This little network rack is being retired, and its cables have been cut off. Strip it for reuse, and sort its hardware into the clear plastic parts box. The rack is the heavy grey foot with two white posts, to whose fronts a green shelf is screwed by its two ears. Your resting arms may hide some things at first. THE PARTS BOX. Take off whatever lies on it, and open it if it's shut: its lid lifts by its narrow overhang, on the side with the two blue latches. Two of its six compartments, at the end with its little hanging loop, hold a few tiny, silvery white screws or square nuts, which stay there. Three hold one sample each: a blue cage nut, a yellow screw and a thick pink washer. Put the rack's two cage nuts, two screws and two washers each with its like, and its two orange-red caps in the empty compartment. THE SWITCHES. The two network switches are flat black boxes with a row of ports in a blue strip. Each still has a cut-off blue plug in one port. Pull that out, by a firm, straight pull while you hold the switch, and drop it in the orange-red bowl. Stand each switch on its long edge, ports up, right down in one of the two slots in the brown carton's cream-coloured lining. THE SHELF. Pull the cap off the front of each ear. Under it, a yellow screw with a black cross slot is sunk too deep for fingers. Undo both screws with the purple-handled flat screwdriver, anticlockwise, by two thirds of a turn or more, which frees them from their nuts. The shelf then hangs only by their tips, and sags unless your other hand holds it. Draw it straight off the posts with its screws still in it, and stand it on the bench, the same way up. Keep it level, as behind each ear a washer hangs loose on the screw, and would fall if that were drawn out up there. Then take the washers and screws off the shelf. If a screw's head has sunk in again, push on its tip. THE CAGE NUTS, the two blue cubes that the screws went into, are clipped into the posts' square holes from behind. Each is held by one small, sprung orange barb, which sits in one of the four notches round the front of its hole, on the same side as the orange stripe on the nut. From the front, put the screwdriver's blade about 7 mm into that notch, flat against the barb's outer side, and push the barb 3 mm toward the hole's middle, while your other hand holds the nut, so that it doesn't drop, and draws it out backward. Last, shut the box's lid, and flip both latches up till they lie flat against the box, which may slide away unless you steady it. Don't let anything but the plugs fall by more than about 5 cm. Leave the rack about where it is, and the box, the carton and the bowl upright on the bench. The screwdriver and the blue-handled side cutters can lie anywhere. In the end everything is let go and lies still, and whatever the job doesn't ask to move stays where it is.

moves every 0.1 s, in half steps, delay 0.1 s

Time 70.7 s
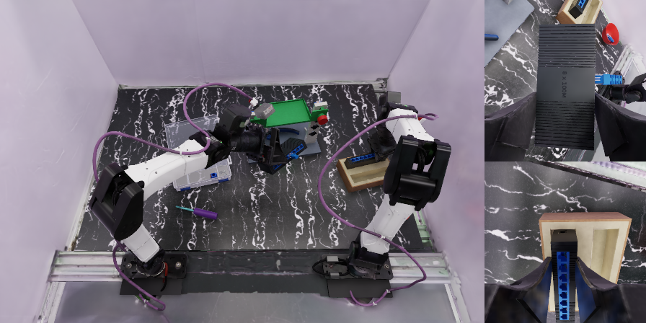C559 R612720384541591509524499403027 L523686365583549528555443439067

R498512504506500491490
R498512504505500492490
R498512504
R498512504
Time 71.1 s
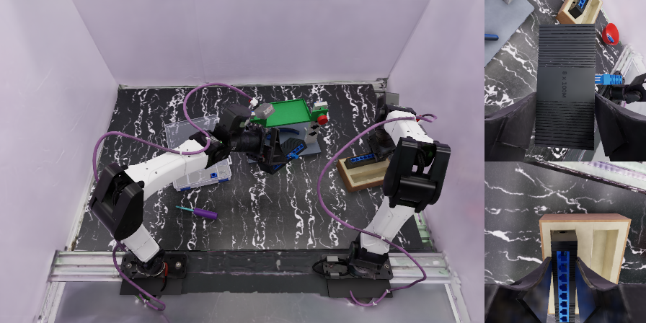C559 R612720384544589511524500403027 L523686365583549528555443439067

R498512504
R498512504
R498512504
R498512504
R498512504
R498512504
R498512504
R498512504
R498512504
R498512504
R498512504503500501514
R498512504503500501512
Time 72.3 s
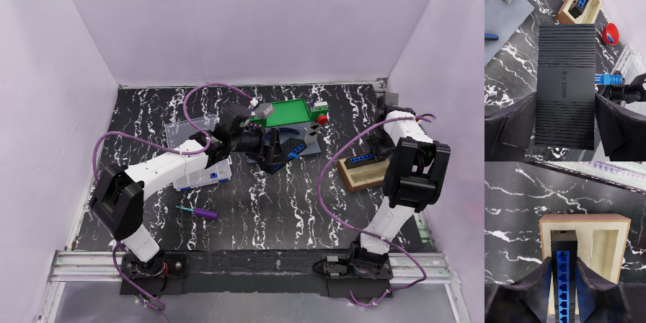C559 R612720384544589511524500403027 L523686365583549528555443439067

R498512504503500501511
R498504511
R498498515507500500500
R498496511
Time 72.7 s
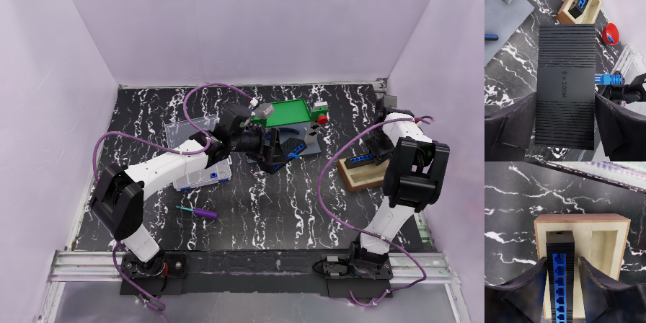C559 R612721383545589510524499403038 L523686365583549528555443439067

R499474506
R498452501
R497432499
R498412501
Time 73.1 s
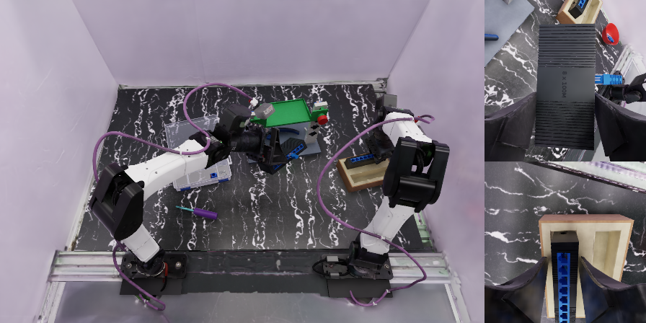C559 R612720384545589511525500403038 L523686365583549528555443439067

R498428497
R495448489
R496464486
R495470489
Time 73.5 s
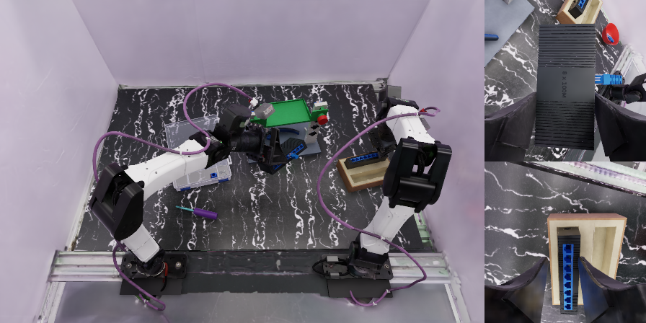C559 R612714385545589511524500403038 L523686365583549528555443439067

R497468495
R498468497
R499470498
R498476501
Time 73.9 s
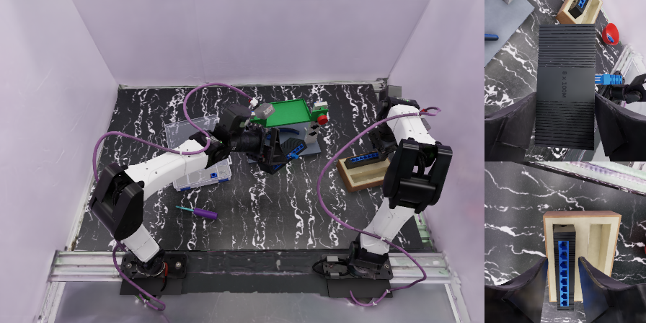C559 R612712384545589510524499403038 L523686365583549528555443439067

R498490501
hold
R498508501
R498508501
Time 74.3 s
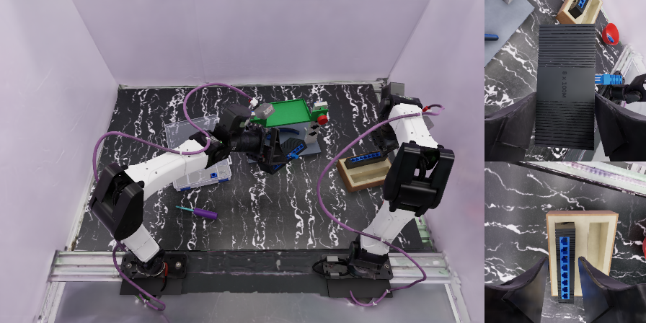C559 R611709384545588512524501403038 L523686365583549528555443439067

R498508501
R498508501
R498508501
R500508500
R500506500
R500506500
R501506502
R483498492503484498500
R464488485507470496500
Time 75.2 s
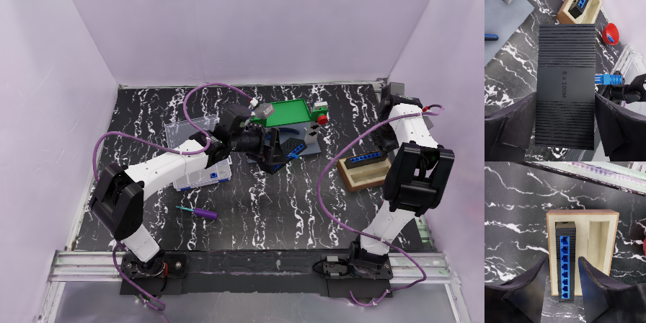C559 R611709384544589512524501403038 L523686365583549528555443439067

R445478476511456495500
R435456480517446494500
R438444487523442492500
R439450486522440491500
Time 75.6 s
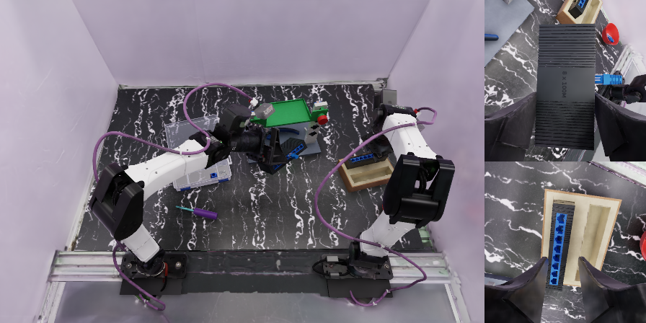C559 R603708379542588522540504409038 L523686365583549528555443439067

R440460484519440493495
R438464485518438491495
R438462485518438491494
R437462486518438491500
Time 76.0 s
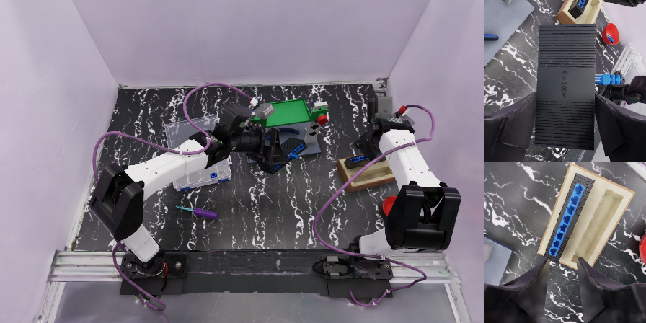C559 R594703376535585540563510423034 L523686365583549528555443439067

R435462484519440493500
R437462483519440493500
R436464481519440493500
R434464482520438490500
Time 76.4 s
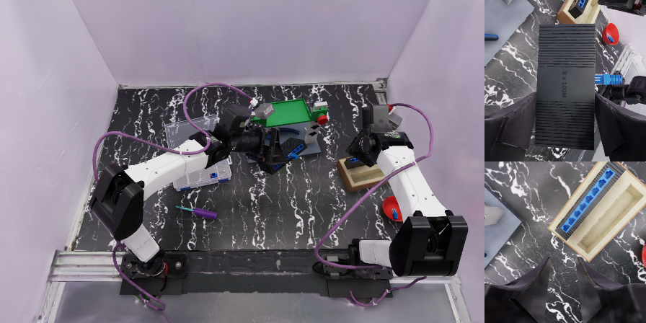C559 R585698372524580554581514443032 L523686365583549528555443439067

R433464483520438490500
R432466482520438490500
R433466481519440493495
R433466481519440493495
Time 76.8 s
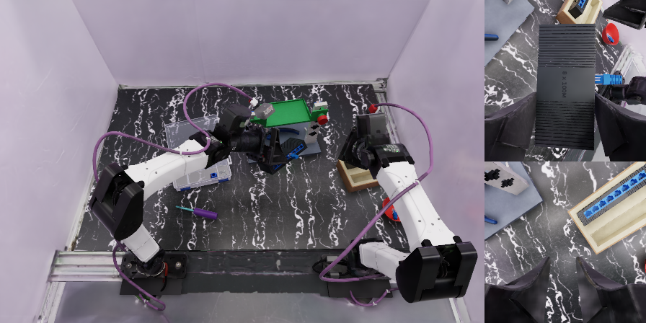C559 R575693368510575565594515469032 L523686365583549528555443439067

R433466481521440492495
R431466480521440492500
R430468478521440492500
R430466478521440492500
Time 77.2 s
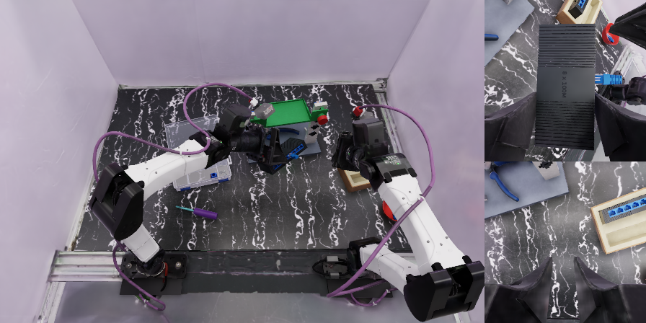C559 R566688364494570571599513495027 L523686365583549528555443439067

R431466477521440492500
R431466477521440492500
R431466477522440493500
R431464477522440493500
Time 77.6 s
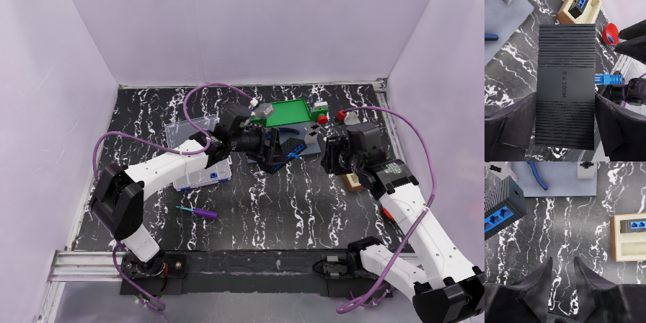C559 R556684359477566571597510522027 L523686365583549528555443439067

R448468485518454495500
R452466488519458497500
R456462490518462498500
R454458491521462499500
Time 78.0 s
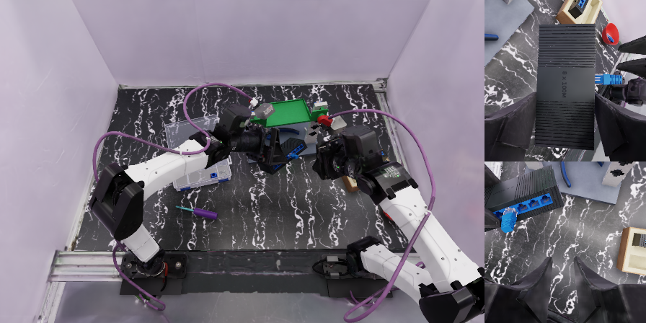C559 R549683356464565567590507542027 L523686365583549528555443439067

R461458494520468502500
R466464495517472501500
R471466495517474501500
R469464496517476501500
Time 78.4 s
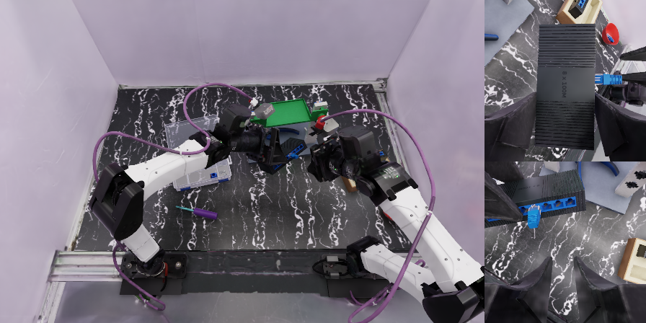C559 R545681354456563564585504553027 L523686365583549528555443439067

R470462498518476503500
R476464499515480502500
R477466501515480502500
R476466499515480502500
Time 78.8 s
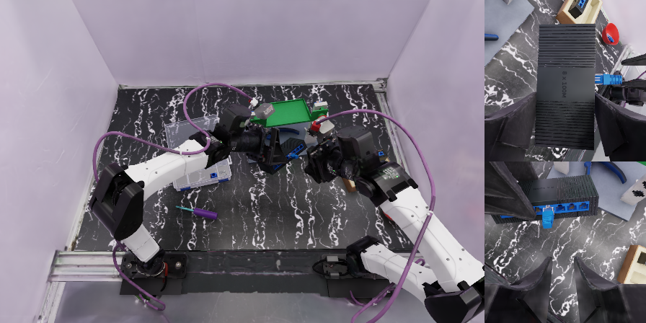C559 R542680353452562562581502559027 L523686365583549528555443439067

R477470498514482503500
R481474500512486504500
R485474502512490504500
R486474504512490504500
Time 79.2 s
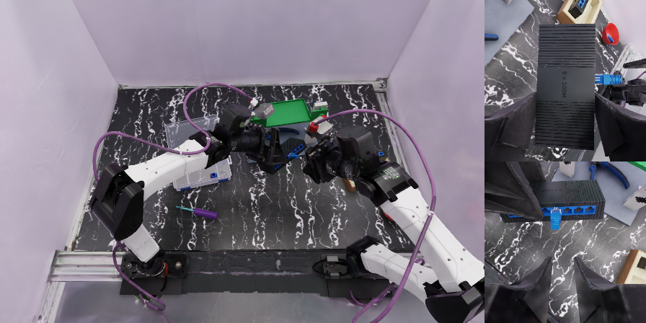C559 R541679352450561561578501563027 L523686365583549528555443439067

R488474503512490504500
R489474505512492504500
R489474505510492505500
R492478505509496504500
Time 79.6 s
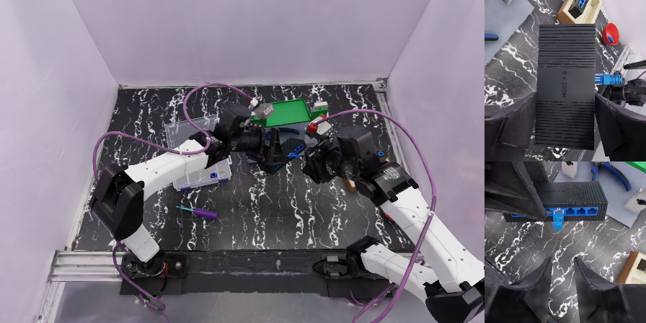C559 R540678352448560561576501564027 L523686365583549528555443439067

R493484504507496503500
R498494504
hold
hold
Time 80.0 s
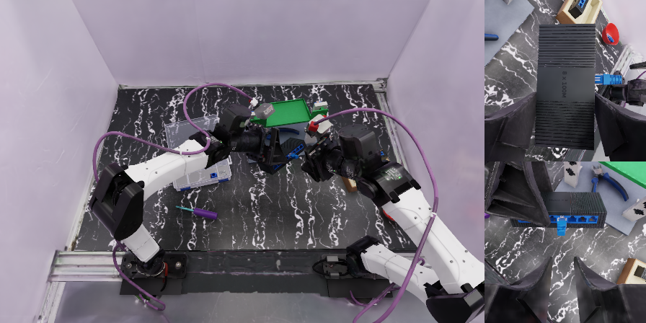C559 R539676353446557562575500566027 L523686365583549528555443439067

hold
R503504501
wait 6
R493500507494504494500
R482496513488506489500
R480496517488506489500
R480506517488508489500
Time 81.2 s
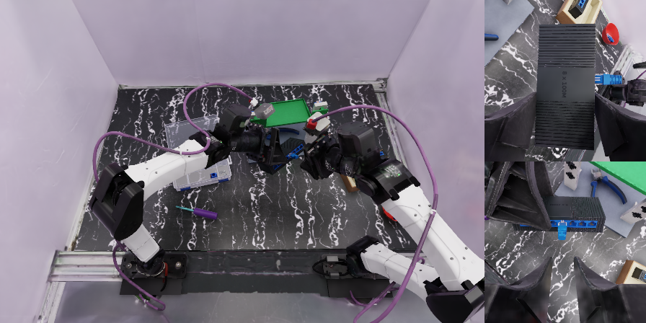C559 R537673354446558561574498567027 L523686365583549528555443439067

R494522509489508490500
R499518506492508495500
R495516510496506498500
R490518514497506499500
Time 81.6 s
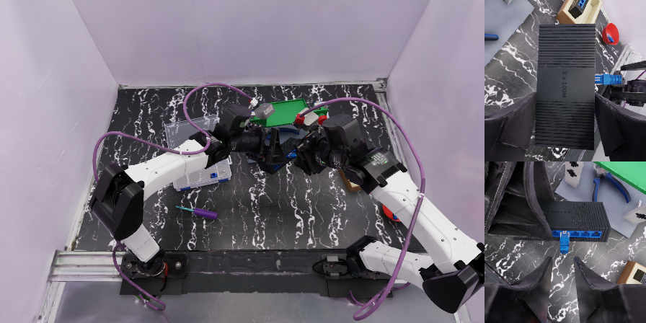C559 R534676356449563559575499566027 L523686365583549528555443439067

R487518517
R486518516
R488520515
R489524512
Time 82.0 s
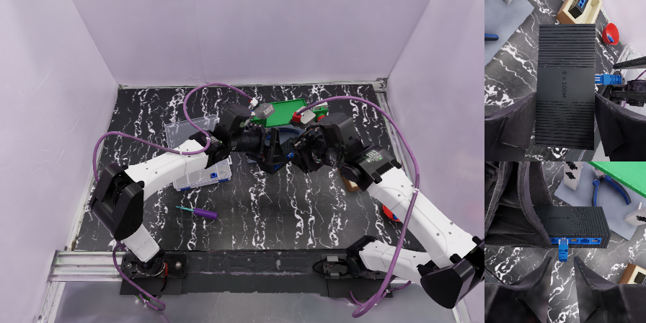C559 R533677359449563559575498566027 L523686365583549528555443439067

R491524508
R491526508
R491524508
R494522506
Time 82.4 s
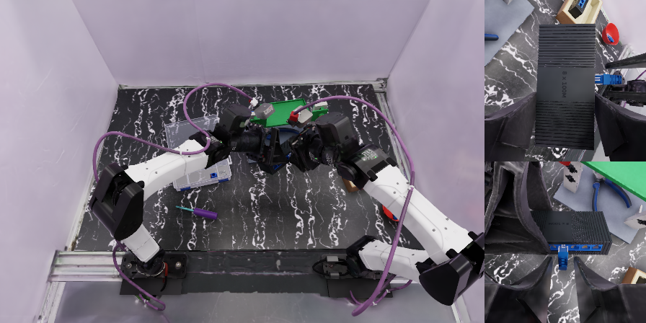C559 R531678360449562560575498566027 L523686365583549528555443439067

R497520502
R499518498
R499516498
R501518497
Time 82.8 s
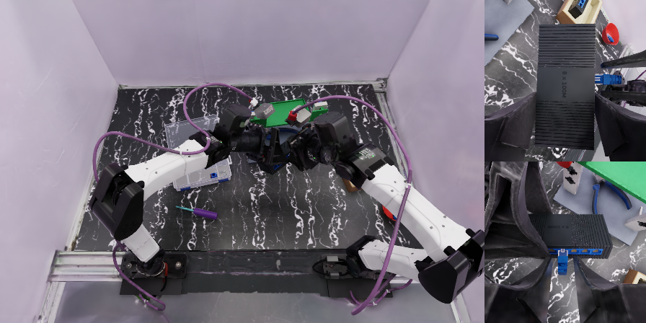C559 R531679361449562560575498566027 L523686365583549528555443439067

R501516497
R502510499
R500504500
hold
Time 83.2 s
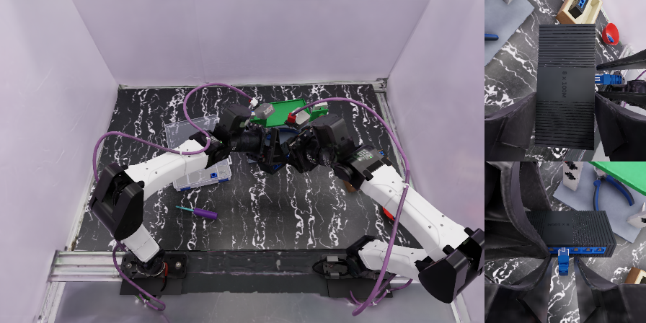C559 R531681361451563559576499565027 L523686365583549528555443439067

R500500500500500500473
R500500500500498500473
R500500500500498500483
R500500500500498500490
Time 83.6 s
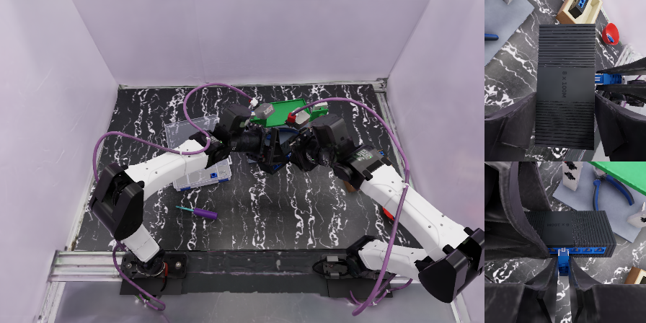C559 R531681361451563560577499564011 L523686365583549528555443439067

R500500500500500500490
R501500502500500500490
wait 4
R507492493501500497490
R512484485
R519478478501502497490
R525470472500504496490
R531464466501506494490
R533458463500506493490 L497502507
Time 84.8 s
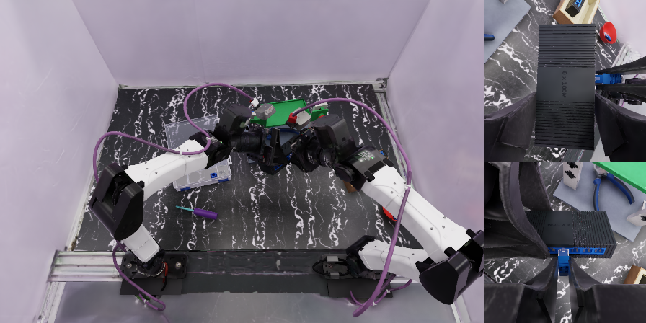C559 R532680360451564559576499564012 L524685363584548526552442438067

R534456464503508493490 L492506510500494504490
R536454463501508494490 L490508514500492507490
R536452460502508496490 L485514517501490509490
R540448458502508496490 L482516521501490509490
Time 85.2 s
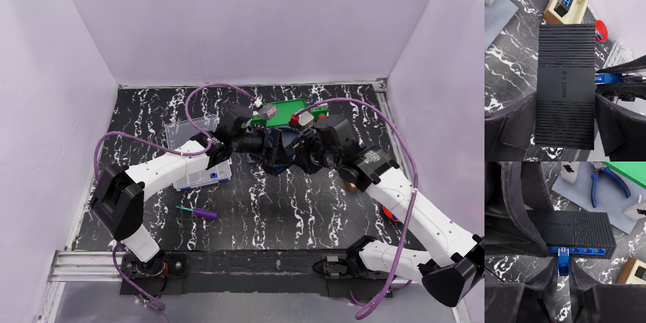C559 R534678357454565560577497563012 L526683361586545522548440436067

R536454460502506496490 L478520521499488510490
R534460464502506496490 L474526523499486513490
R530466469503506498490 L472530527500484514490
R528468470 L470532528498484515490
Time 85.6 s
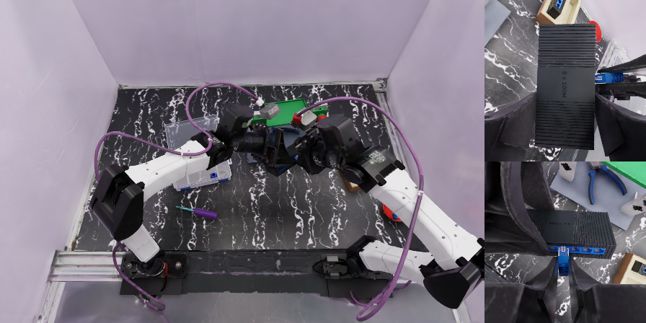C559 R535675356455566560578496562012 L527682361588543521545439435067

R528470473 L472530527500486514490
R515480483 L496510500
R506492491 L517496478501512494490
R501502494 L523488473500514493490
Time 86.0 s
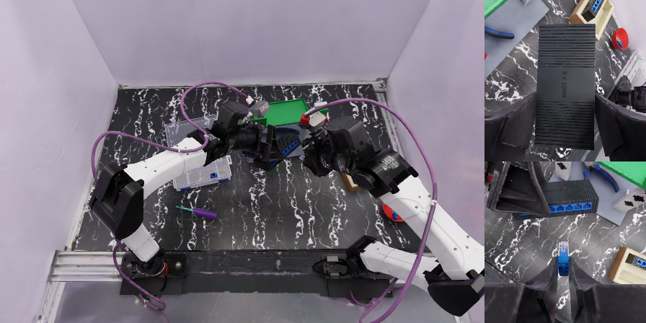C559 R539671352457564563579494561012 L520687368579552532560445442067

L523486476499512491490
L520482483501512490490
R497498502 L515484490502508492490
R495498503 L509486499503504493490
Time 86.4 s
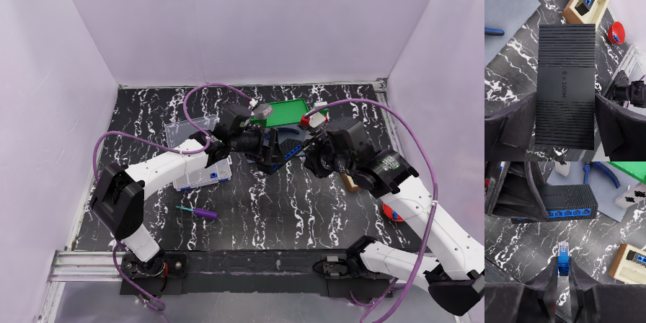C559 R539672352458566562580494560012 L522687365581552528557444440067

R495498503 L506490501
R498498504 L501494502
R498498504
R498496504
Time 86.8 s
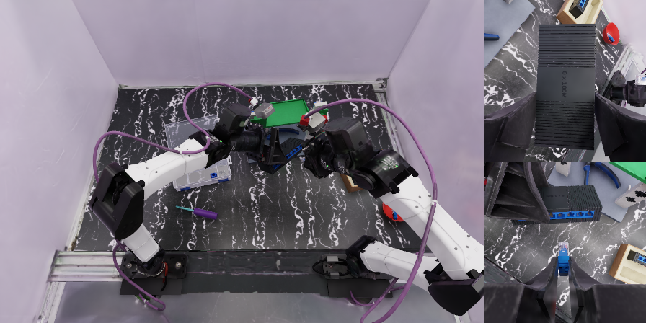C559 R539672351458566562580495560012 L523686365583549527555443439067

R498496504
R498496504
R524510501498508501490
R552526496497516502490
R575542491496524500490
R565542487494520499490
R563546484493518500490
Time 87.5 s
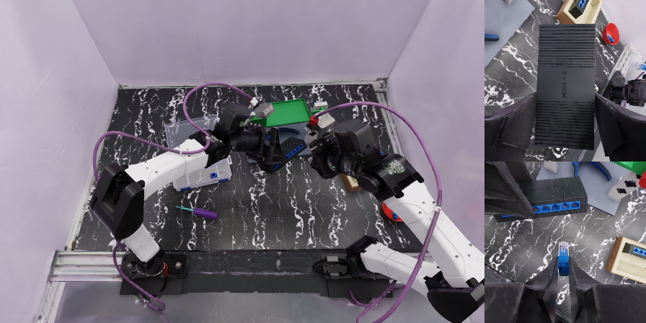C559 R546674352463565566584495553012 L523686365583549527554443439067

R564552485488520500490
R582568484485524498490
R562554482487516499490
R560554479487514499490
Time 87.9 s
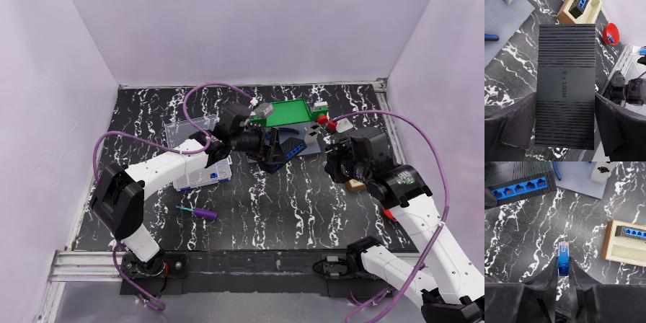C559 R556679351471566570591497541012 L523686365583549527554443439067

R561558476486512497490
R577568475485518498490
R559558477486512497490
R554556473487510499490
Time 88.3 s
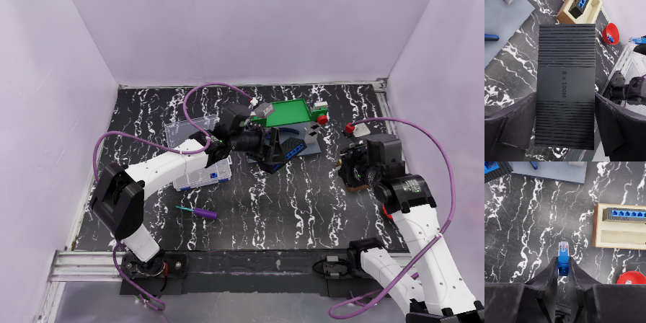C559 R567684350481567571596498528012 L523686365583549527554443439067

R554558473487508499490
R563564472486512500490
R573568473484516501490
R566564473487514501490
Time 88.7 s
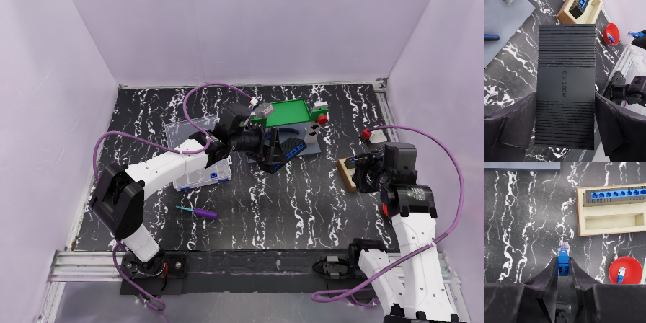C559 R578689349490569572599498516012 L523686365582549528555443439067

R561562473487512501490
R559562474488510503490
R562560478489510502490
R566562482490512504490
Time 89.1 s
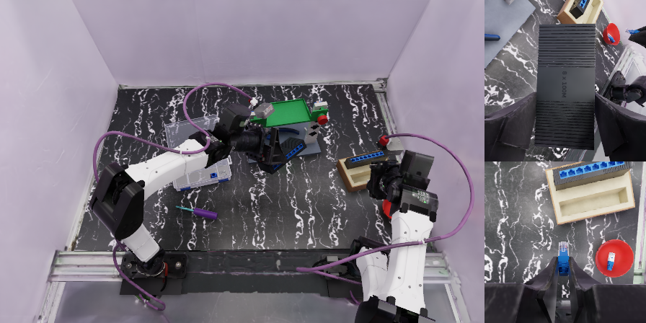C559 R591696345500573569600498501012 L523686365582549528555443439067

R542550488492504503490
R541550490495504503490
R545552488497506502490
R560562483495514503490
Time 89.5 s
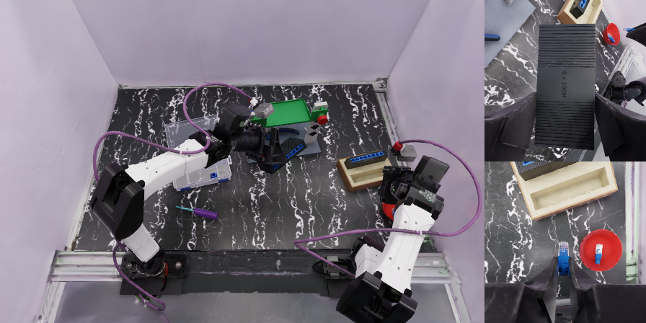C559 R600702343507575566600498492012 L523686365582549528555443439067

R545552486495512503490
R539548490497508502490
R531544492498506501490
R533546489499508503490
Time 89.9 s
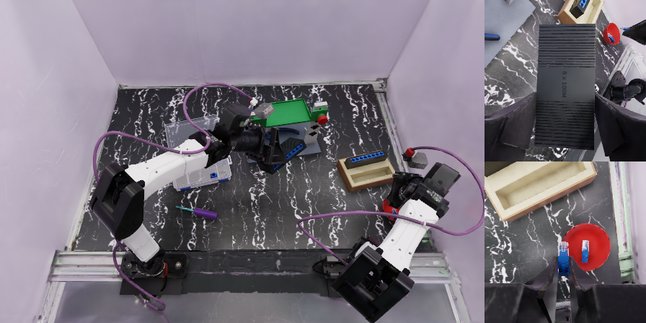C559 R609709342513578562598499481012 L523686365582550528555443439067

R530544488499508503490
R518534491
R512530493499500503490
R507528493499500503490
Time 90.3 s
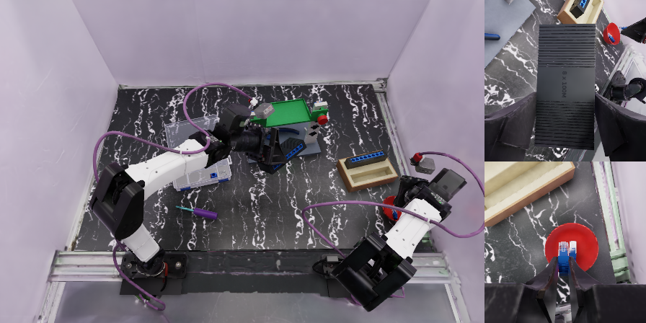C559 R615714340517578560597498474012 L523686365582550528555443439067

R506528491
R504530491499500506490
R498530489497500507490
R498528489497500507490
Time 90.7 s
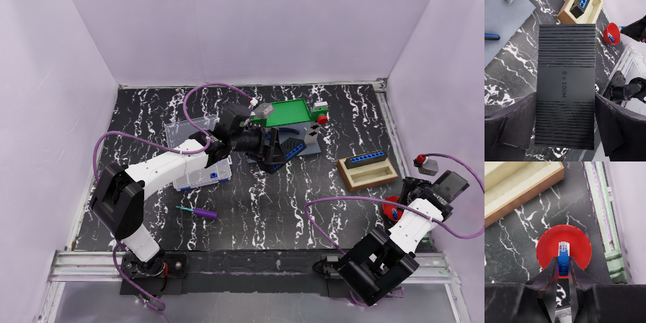C559 R618715340520578560596497472012 L523686365582550528555443439067

R498528489499500506490
R497528488499500506490
R493526488499500506490
R489522490497498507490
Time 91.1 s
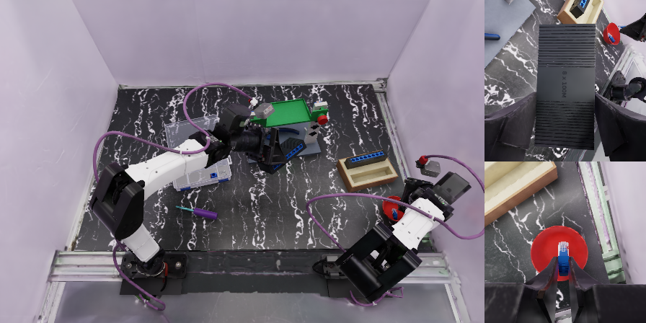C559 R620717340521578559595497470012 L523686365582550528555443439067

R487520491497496507490
R487520491497496507490
R486518490497496507490
R487516491499496506490
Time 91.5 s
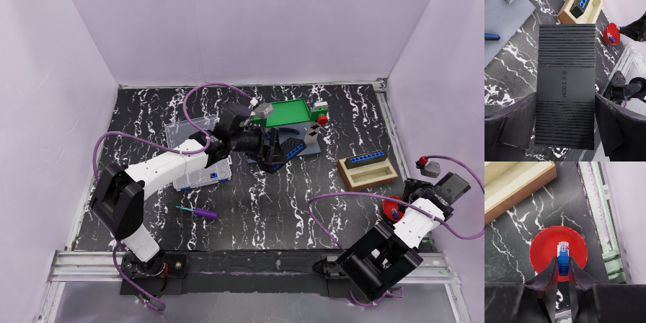C559 R620718340520578559595498470012 L523686365582550528555443439067

R488512496
R489506498
R493502500
R494500499
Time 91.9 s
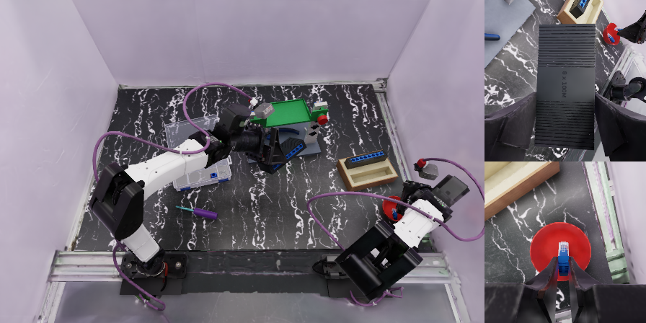C559 R619719339519579559596499471012 L523686365582550528555443439067

hold
hold
hold
hold
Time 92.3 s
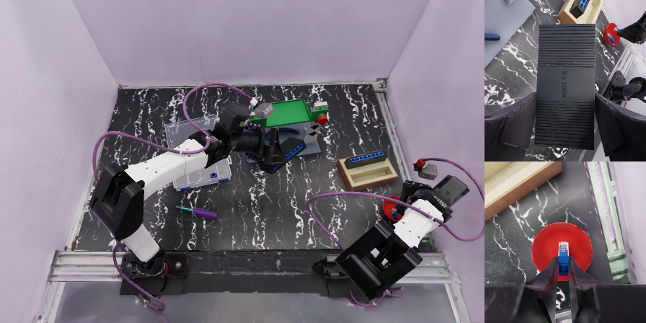C559 R619719339518579559596500472012 L523686365582550528555443439067

hold
hold
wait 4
R503500501500502500517
R503500501500502500517
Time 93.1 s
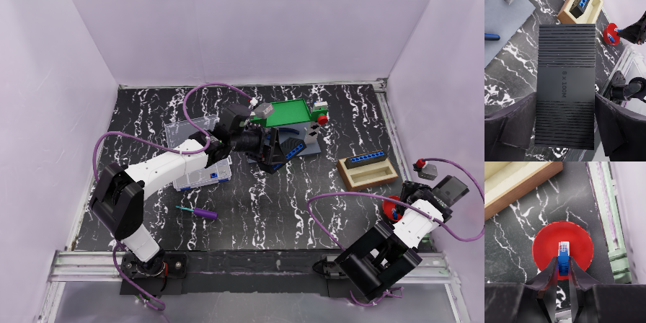C559 R618719339517579559596500472012 L523686365582550528555443439067

R503500501500502500516
hold
hold
hold
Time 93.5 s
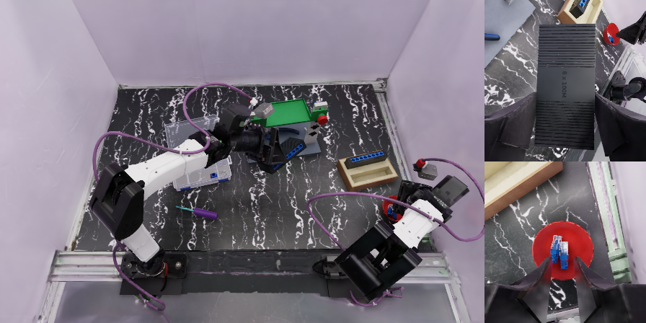C559 R618719339517579559596500472027 L523686365582550528555443439067

hold
R469468508505506511500
R437436516508512523500
R403410526512518535506
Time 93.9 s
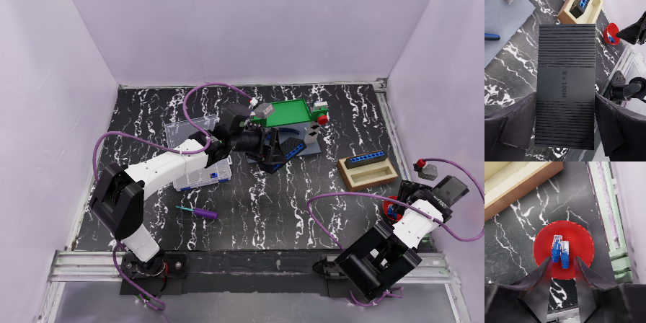C559 R617718339517579559595502470027 L523686365582550528555443439067

R385396535516520540506
R385420528512522545508
R391446519506524546500
R404460516502526544500
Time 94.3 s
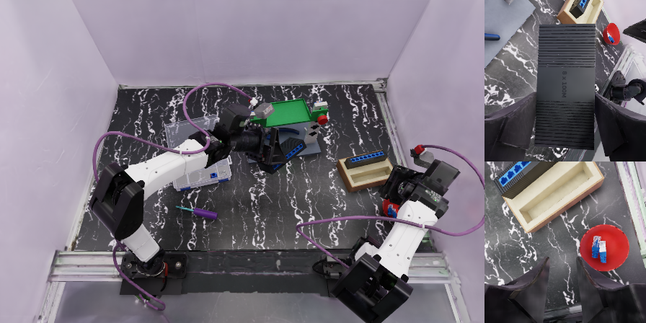C559 R602704345509574566593518468035 L523686365582550528555443439067

R435472510500522531500
R440468514503522527500
R441464519504524526500
R424456526507522526500
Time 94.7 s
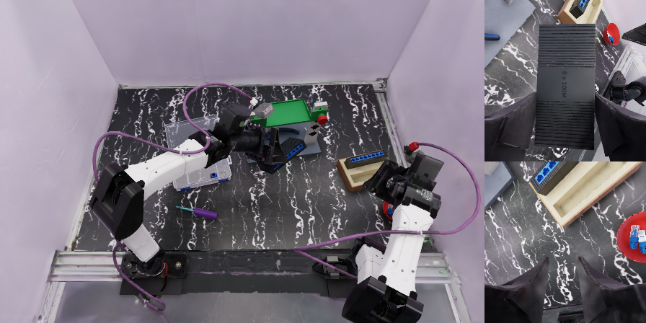C559 R590700347501574567586533461036 L523686365582550528555443439067

R419450530508522528506
R425448531510526527506
R433448533512528526505
R433446536513530527500
